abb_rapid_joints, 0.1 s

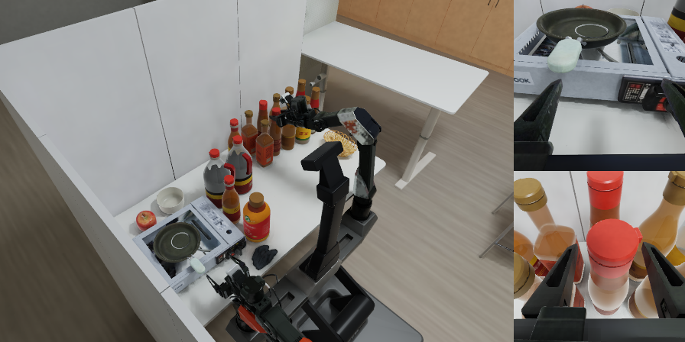R joints 11 98 -68 -12 -14 5, 470 -285 231, 94 -6 -34, -7 -100 0, 57. L joints -2 2 -2 5 1 -4, 128 334 109, 99 -2 -12, -1 -100 7, 92. Camera -372 650 1154, 50 -49 -71, -70 -72 0
T_ROB_R: MoveAbsJ [11.1,98.4,-68.2,-11.7,-14.0,5.4], vmax, fine, tool0;
T_ROB_R: g_MoveTo 57.4;
T_ROB_L: MoveAbsJ [-2.0,1.8,-2.1,5.0,0.9,-3.8], vmax, fine, tool0;
T_ROB_L: g_MoveTo 91.6;

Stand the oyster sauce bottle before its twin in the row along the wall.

T_ROB_R: MoveAbsJ [11.4,98.2,-68.3,-11.4,-14.7,5.6], vmax, fine, tool0;
T_ROB_R: g_MoveTo 58.5;
